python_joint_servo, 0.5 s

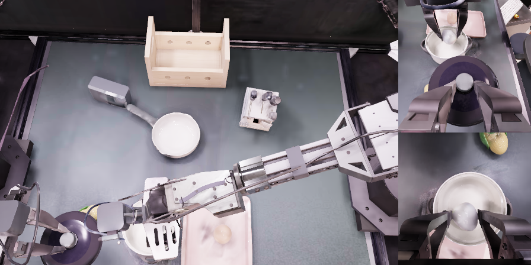R joints 12 32 -11 -1 52 2, -111 66 69, -6 28 -96, 98 20 0, 38. L joints -60 -27 63 61 41 -105, -148 228 133, -5 -74 -68, -100 1 6, 24. Camera -248 -18 823, 43 0 -90, 3 -100 2
right.servo_j([0.214, 0.563, -0.189, -0.024, 0.915, 0.037])
right.gripper.move(0.038)
left.servo_j([-1.047, -0.466, 1.105, 1.069, 0.712, -1.839])
left.gripper.move(0.024)

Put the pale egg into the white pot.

right.servo_j([0.200, 0.642, -0.199, -0.022, 0.834, 0.033])
right.gripper.move(0.028)
left.servo_j([-1.157, -0.416, 1.073, 1.029, 0.707, -1.773])
left.gripper.move(0.013)
